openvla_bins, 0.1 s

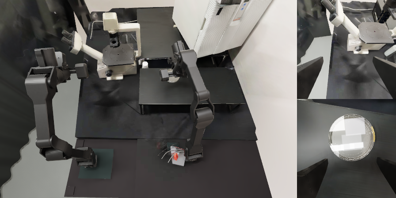R 150 -121 908, -5 23 97, 98 -18 9, 85. L -354 -134 726, -7 -35 93, 100 -9 4, 86. Camera 954, 0 -45 -89

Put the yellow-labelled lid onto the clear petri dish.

128 128 124 130 127 128 255 128 128 128 128 128 128 254
